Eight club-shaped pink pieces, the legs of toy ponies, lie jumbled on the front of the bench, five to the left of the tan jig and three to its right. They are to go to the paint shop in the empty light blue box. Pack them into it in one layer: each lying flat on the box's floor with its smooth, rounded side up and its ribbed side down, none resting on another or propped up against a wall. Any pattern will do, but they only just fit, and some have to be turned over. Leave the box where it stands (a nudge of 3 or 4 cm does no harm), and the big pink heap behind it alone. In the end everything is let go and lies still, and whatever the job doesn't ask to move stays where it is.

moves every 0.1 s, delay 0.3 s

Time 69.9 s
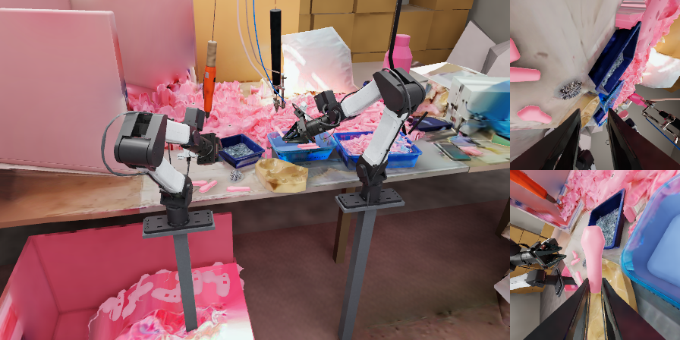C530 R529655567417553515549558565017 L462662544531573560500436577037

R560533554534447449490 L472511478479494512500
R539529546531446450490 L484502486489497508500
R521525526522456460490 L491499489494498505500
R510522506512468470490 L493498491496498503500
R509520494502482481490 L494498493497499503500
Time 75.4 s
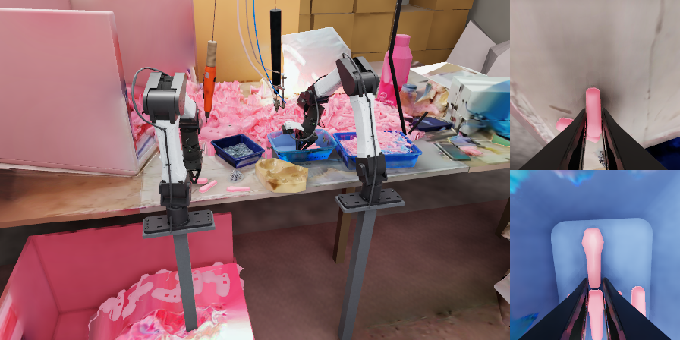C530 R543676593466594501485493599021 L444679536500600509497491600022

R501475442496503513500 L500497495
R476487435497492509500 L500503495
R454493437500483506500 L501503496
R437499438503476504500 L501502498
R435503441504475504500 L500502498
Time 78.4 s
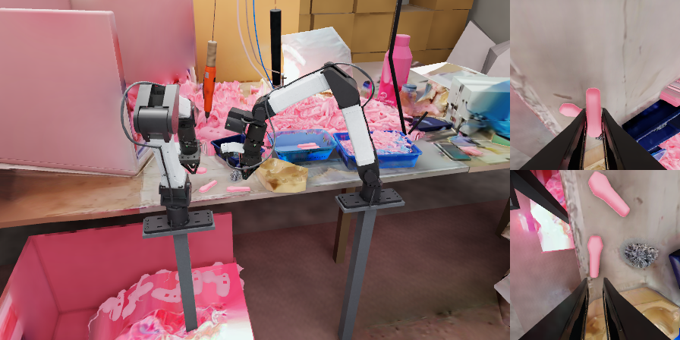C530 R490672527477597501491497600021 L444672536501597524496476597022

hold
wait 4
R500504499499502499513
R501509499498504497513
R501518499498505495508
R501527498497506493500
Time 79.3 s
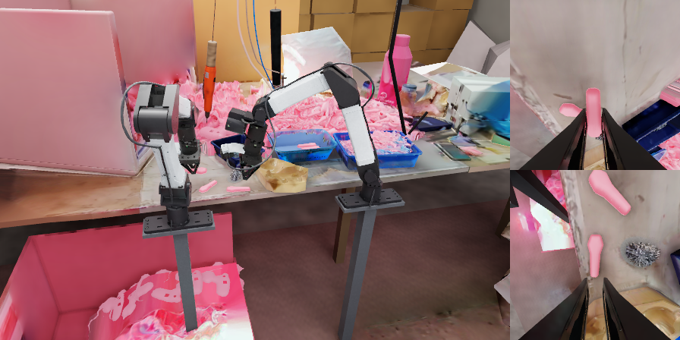C530 R490672527477597501491497600027 L444672536501597524496476597022

R501529498497505492500
R499525499498503494500
R496517500499502496500
R493512500499501497500
R492508500
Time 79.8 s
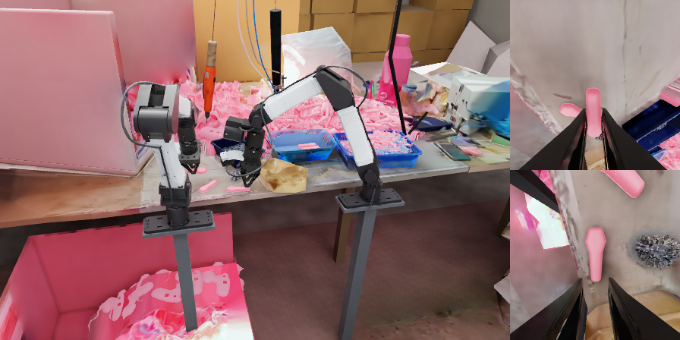C530 R492680527484599500495500600034 L444672536501597524496476597022

R492505500
R495502500
R494500500
R495500500
R495500500
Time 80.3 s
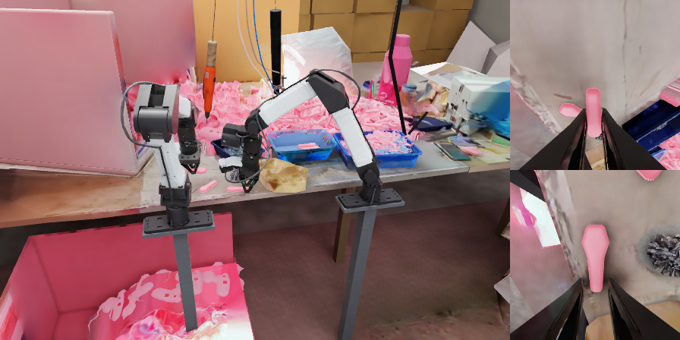C530 R491684527488599499496500600034 L444672536501597524496476597022

R496501499
R497501499
hold
hold
hold
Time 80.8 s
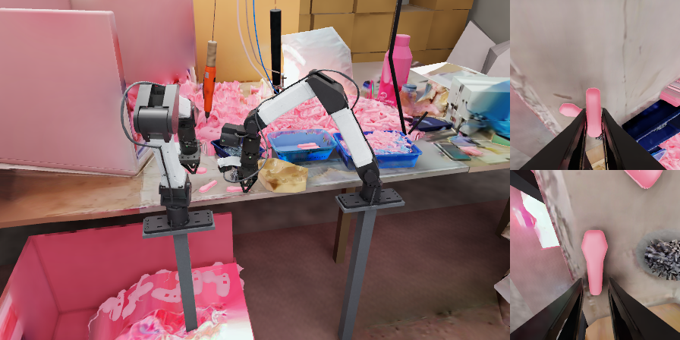C530 R490684527487599499497500600034 L444672536501597524496476597022

hold
hold
hold
R500500500500500500466
R500500500500500500466
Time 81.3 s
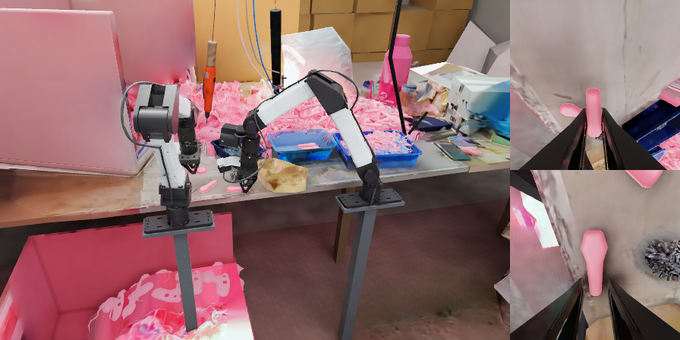C530 R490684527488599499497501600034 L444672536501597524496476597022

R500500500500500500482
R500500500500500500482
R500500500500500500482
R500499500
R500498500
R499490500501500503490
R499483501501500505490
R505466504503499508490
R511450507506499511490
R530438513508498511490
R547437521511498509490 L500500500499499500490
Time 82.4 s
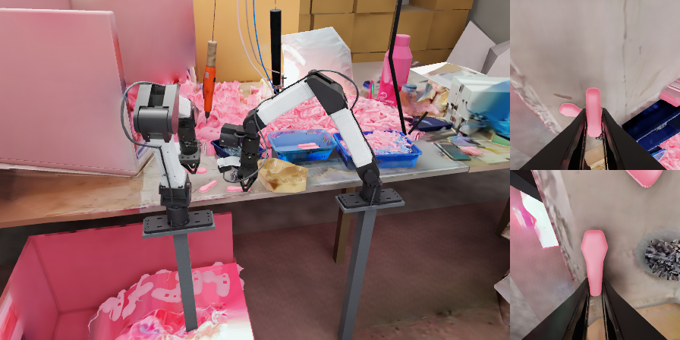C530 R490683527487599499497500600019 L444672536501597524496476597022

R563445525511489504490 L506500499
R569453525512480501490 L512500498498500499490
R569466531510465498490 L536502494496508499490
R569476536507454496490 L556503492495515499490
R565488552506457497490 L573504490493522500490
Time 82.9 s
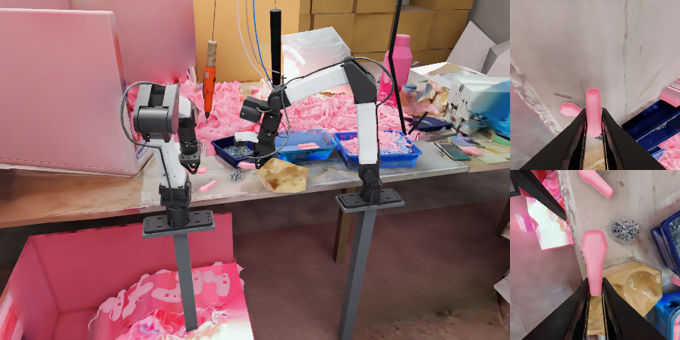C530 R503661532475597505494493600019 L445672536501597524496476597022

R562496558505461499490 L576502492494523501490
R554508561505479500490 L562500496496518501490
R547515561505494502490 L547499498497512501490
R538527557503509501490 L524499501499505501490
R533535557501518500490 L511498503
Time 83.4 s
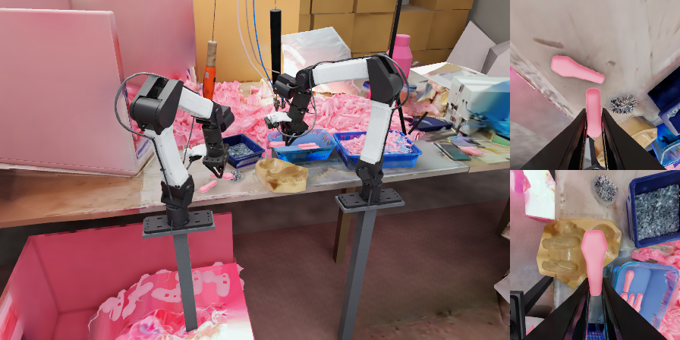C530 R529653556475597505463485592019 L471674531508599515525484596022

R524533545500518499490 L503499502
R518526535500515499490 L502499503
R510513519501509500490 L502499503
R505506509502504500490 L502499503
R503501504502502500490 L501499503
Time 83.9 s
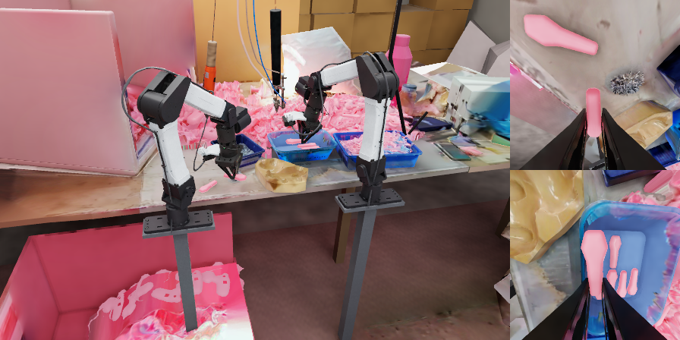C530 R545664579478597509480486597018 L479674530509599513532485594022

R503500502
R503501501
R503500501
R503501501
R503501500
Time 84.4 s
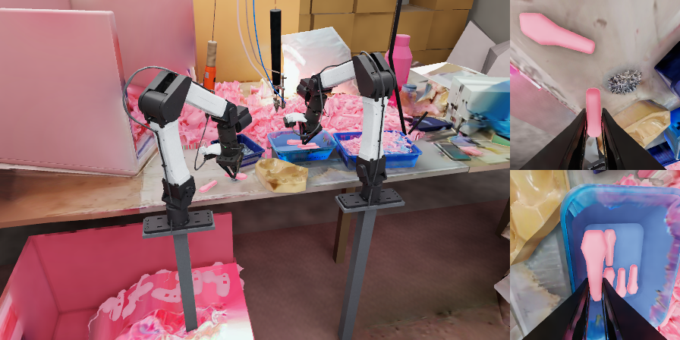C530 R545665582478597510483486598018 L480674531508599513532485594022

R503501499
R502500499
hold
R500498500
R500498500
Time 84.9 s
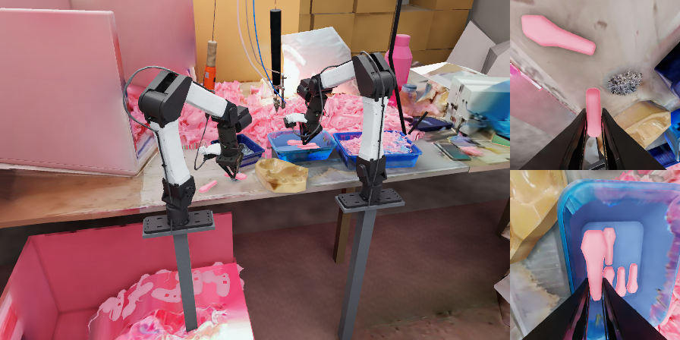C530 R546666582479597511484485598018 L479674531508599513532485594022

R500498500
R500498500
R500498500
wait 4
R498505501 L500506499497500502490
R496510502498499499490 L500513499495500504490
R491521505495498497490 L499522499491500506490
R486532507492497495490 L499527499490501507490
